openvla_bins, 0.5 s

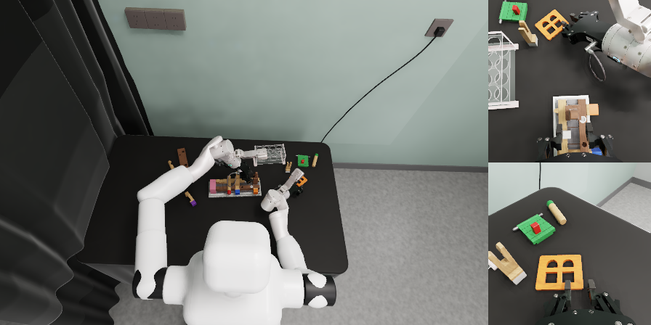R 272 114 1447, 62 -22 76, 68 63 -38, 24. L 27 62 1345, 48 44 76, 6 85 -53, 33. Camera 1309, 3 -53 -85

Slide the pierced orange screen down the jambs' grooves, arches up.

137 124 140 128 128 128 84 128 128 128 128 128 128 120
